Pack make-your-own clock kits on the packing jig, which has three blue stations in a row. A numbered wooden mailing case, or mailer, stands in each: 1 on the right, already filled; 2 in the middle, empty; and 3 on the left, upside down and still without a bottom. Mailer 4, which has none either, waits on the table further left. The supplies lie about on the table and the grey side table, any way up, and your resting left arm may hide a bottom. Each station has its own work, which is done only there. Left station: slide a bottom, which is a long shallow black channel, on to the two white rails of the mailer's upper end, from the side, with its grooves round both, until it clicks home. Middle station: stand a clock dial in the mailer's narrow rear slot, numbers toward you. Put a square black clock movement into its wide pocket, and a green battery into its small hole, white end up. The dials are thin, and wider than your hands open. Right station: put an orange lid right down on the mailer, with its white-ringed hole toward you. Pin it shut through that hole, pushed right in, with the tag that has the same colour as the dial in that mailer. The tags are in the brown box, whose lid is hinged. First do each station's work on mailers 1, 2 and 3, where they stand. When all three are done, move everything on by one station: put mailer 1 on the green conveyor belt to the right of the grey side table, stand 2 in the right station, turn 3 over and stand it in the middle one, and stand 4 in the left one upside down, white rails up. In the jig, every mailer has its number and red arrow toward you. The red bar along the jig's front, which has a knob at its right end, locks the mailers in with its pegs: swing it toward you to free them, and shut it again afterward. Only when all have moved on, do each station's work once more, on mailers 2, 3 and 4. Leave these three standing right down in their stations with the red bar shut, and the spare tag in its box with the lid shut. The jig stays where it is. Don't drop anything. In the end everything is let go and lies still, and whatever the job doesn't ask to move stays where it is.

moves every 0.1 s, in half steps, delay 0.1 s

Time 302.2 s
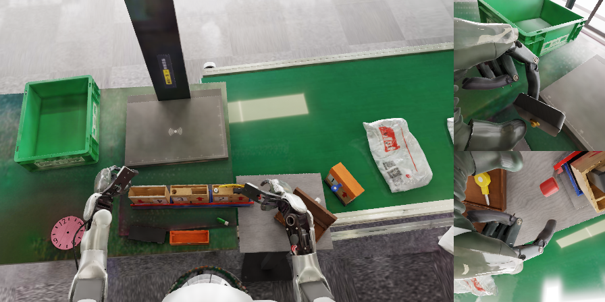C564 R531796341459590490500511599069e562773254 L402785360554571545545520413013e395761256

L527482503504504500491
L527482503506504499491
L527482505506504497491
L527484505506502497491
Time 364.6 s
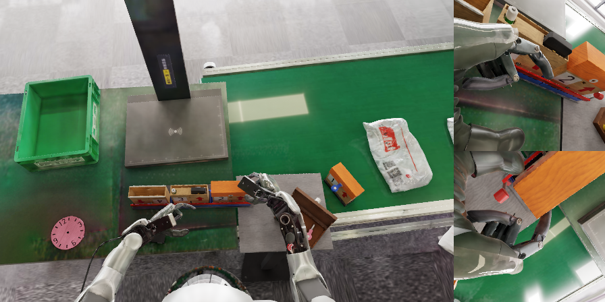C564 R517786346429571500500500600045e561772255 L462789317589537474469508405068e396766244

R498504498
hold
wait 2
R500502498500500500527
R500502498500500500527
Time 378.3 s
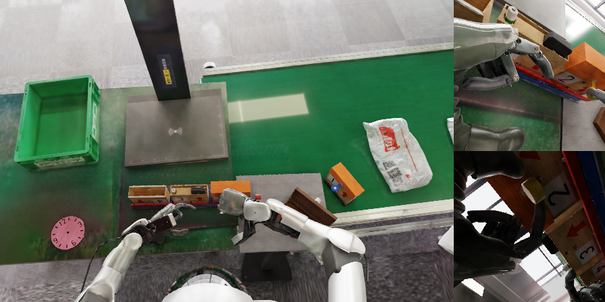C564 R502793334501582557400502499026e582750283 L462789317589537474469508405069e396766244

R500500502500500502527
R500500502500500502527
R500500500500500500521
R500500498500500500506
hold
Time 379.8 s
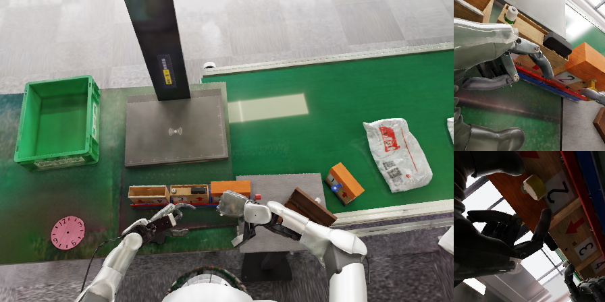C564 R502792331500582558400501499045e584750282 L462789317589537474469508405069e396766244

R503502470
R503502473
R506492485
R507480495
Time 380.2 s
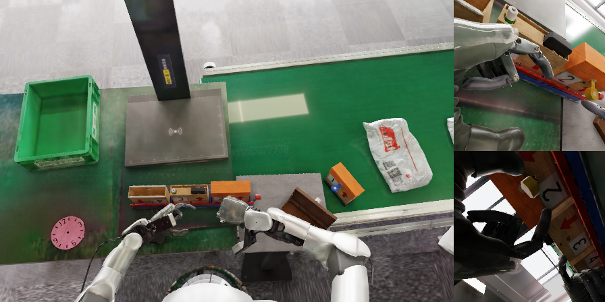C564 R502792325500582558400501499045e586751280 L462789317589537474469508405069e396766244

R508472501
R509468505
R511470505
R510468503
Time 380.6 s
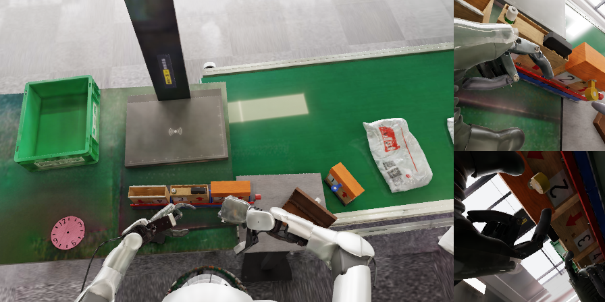C564 R504786325501582557400501499045e589749280 L462789317589537474469508405069e396766244

R506478503
R506478503500500500540
R508474503500500500540
R508468503500500500526
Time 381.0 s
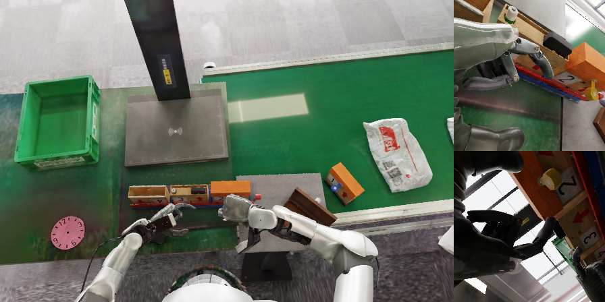C564 R505782325500582557400501499080e590748281 L462789317589537474469508405069e396766244

R510468503500500500509
R510468503500500500506
R511468505
R506478503
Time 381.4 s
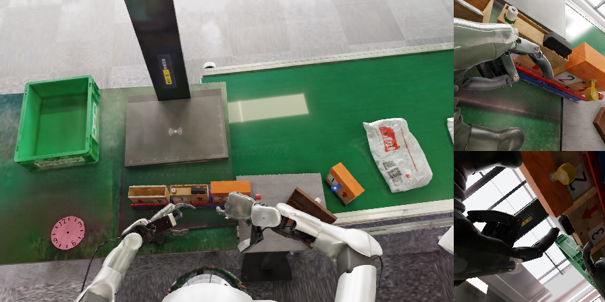C564 R507776325500582557400501499086e592746282 L462789317589537474469508405069e396766244

R502490504
Re503488506
Re503488506
R502496504
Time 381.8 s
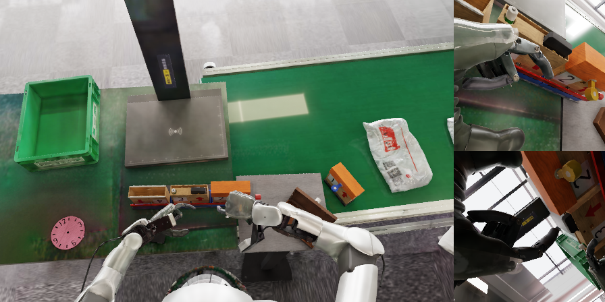C564 R507775325500582557400501499086e593744282 L462789317589537474469508405069e396766244

hold
hold
hold
hold
R504500504498504500500e500500500
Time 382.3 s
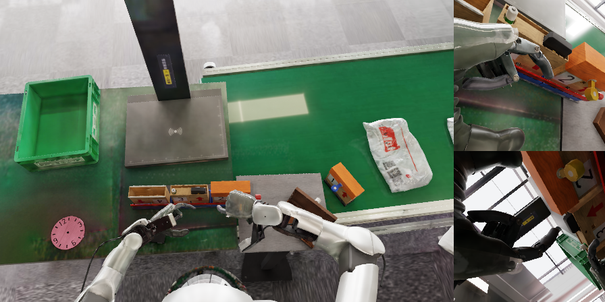C564 R507774325500582557400501499086e593744282 L462789317589537474469508405069e396766244

R514498517493516505500e504504496
R532496533485532510500e509510487
R553500544476544515500e514516480
R574504550468556520500e519520474
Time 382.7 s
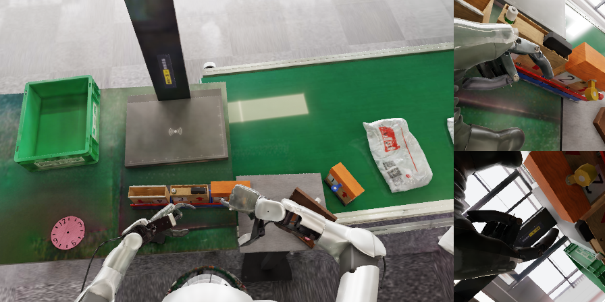C564 R511773330504586550401496515086e594745281 L462789317589537474469508405069e396766244

R597510551462564520500e522522467
R614518545458568519500e526524463
R629526533454570519500e527524459
R637530516450570522500e529522454
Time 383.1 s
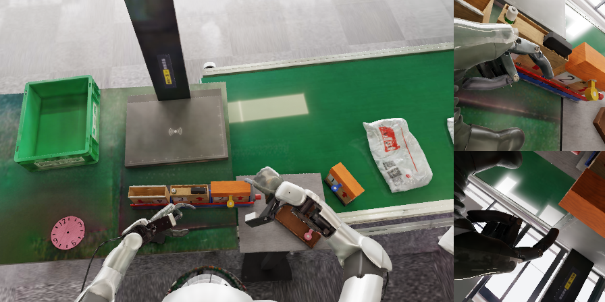C564 R532774340507597521420493559086e599748275 L462789317589537474469508405069e396766244

R643534500448566520500e531520452
R639534482450560520500e531516452
R631528469452554520500e531512452
R620524460456546517500e527510455
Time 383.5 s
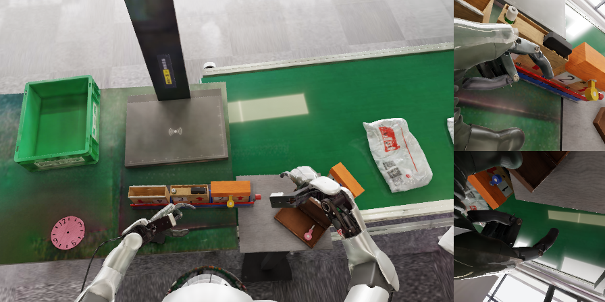C564 R559779340493599485454510588086e604752266 L462789317589537474469508405069e396766244

R606516456464538516500e523508459
R587512456470530516500e522506461
R572508459475522513500e519502470
R551504468483516508500e514500478
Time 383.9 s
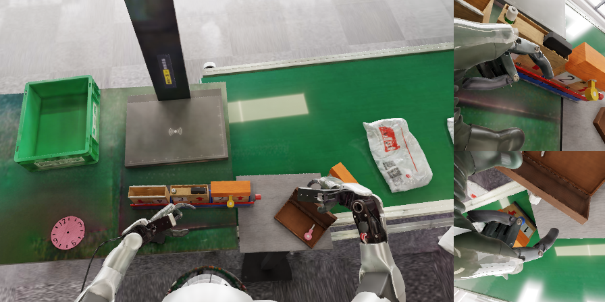C564 R579781332475590465474529592086e609753259 L462789317589537474469508405069e396766244

R530504480491510505500e508500485
R513504490494504503500e503500494
R504502496
hold
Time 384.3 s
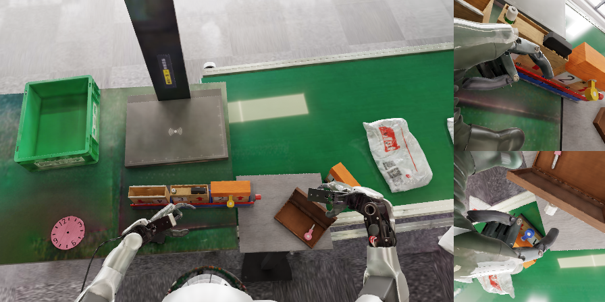C564 R585781329470587460479534592086e611753256 L462789317589537474469508405069e396766244

hold
hold
R498512498
R493524495
R491532491
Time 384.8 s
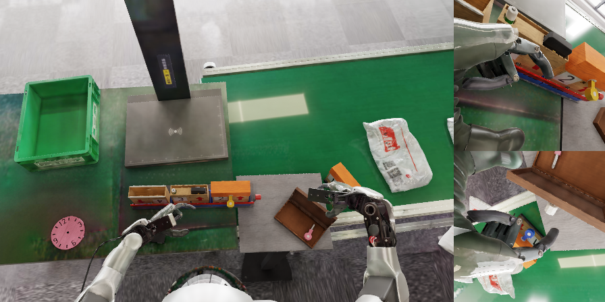C564 R585782329470587461479534592087e611753256 L462789317589537474469508405069e396766244

R493520493e517488490
R495520493e521484490
R503524492
R497530490500498498500
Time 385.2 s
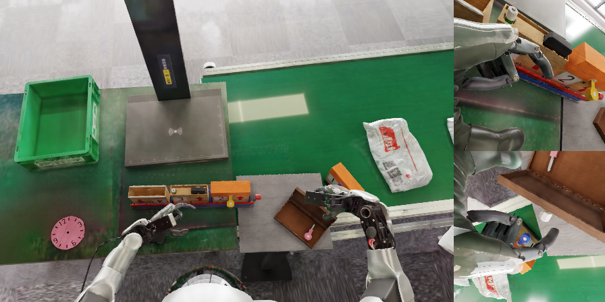C564 R583786328470587461479534592087e613752254 L462789317589537474469508405069e396766244

R495522493
R491508489
R484500484
R479498478504500498500
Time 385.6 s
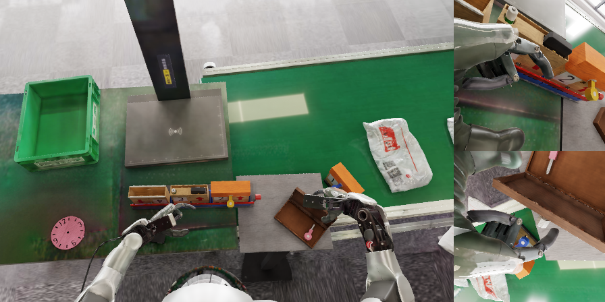C564 R582789326471587460479534591087e613753252 L462789317589537474469508405069e396766244

R479500478507500495500
R477502474509500493500e509502471
R483502478505500493500e509500477
R485506476505498493500
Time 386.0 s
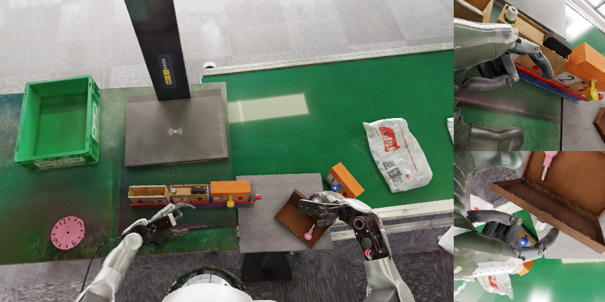C564 R578788321474590466481530593087e614754247 L462789317589537474469508405069e396766244

R481506476507498493500
R479506474507498493500
R483506478505500493500
R483508478505500493500
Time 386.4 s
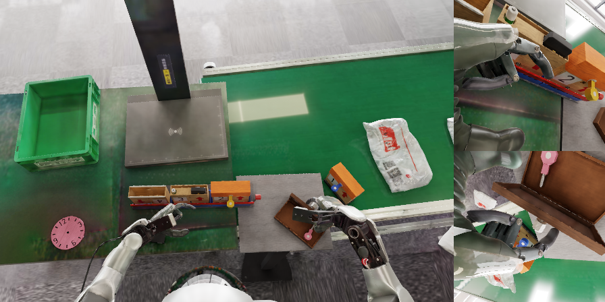C564 R575789318479593470481526595087e614755243 L462789317589537474469508405069e396766244

R479510478507500493500
R477512476507500493500
R479512478506498495500
R481514476506498495500e483520474
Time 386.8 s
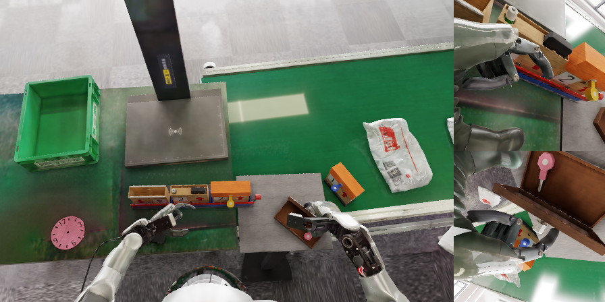C564 R572790314484596475483522596087e613757238 L462789317589537474469508405069e396766244

R481516476507500495500e480524470
R475518475507500495500
R479516478506498495500
R481518478506498495500
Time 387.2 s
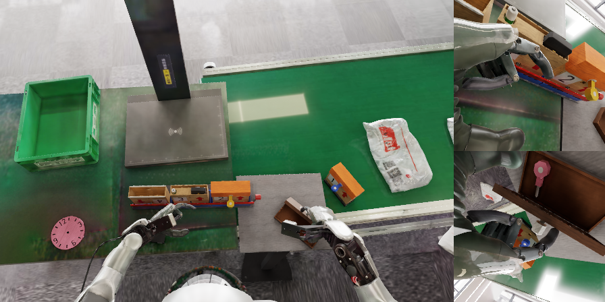C564 R569793311488597481484517597087e611760233 L462789317589537474469508405069e396766244

R482520480507500495500e476520471
R479522478507500493500e470524467
R479520478506498495500
R482522480506498495500
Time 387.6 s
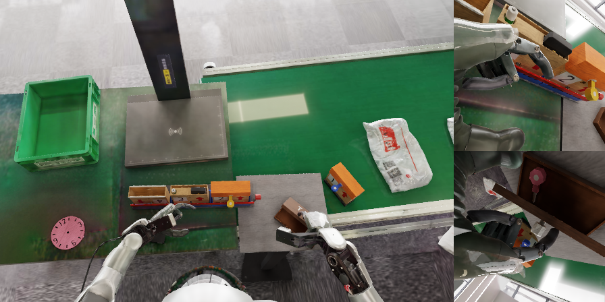C564 R566796308494599487485512598087e607763229 L462789317589537474469508405069e396766244

R484524482506500495500
R482524482506500495500e470518469
R484522484507498495500e466520470
R484522484506500497500
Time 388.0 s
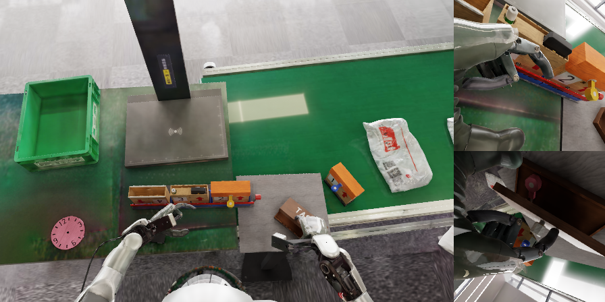C564 R564801305499600492485508599087e604765224 L462789317589537474469508405069e396766244

R488522487504500498500
R489522489504500496500
R491520489504500496500e478510480
R493518489504500498500e475512479
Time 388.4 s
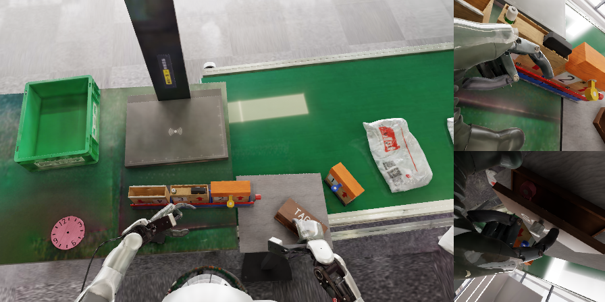C564 R562805303503600497485504599087e601767220 L462789317589537474469508405069e396766244

R493516489502500500500
R495512493
R495512494502498498500
R495512494504500496500e482508488
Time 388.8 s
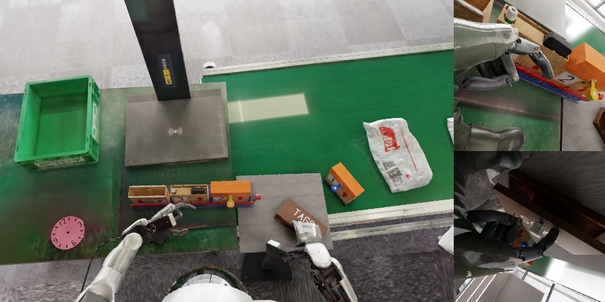C564 R561807302504600498485502599087e598768218 L462789317589537474469508405069e396766244

R495512494e478508484
R493512493502500500500
R495512494
R495512493502500498500
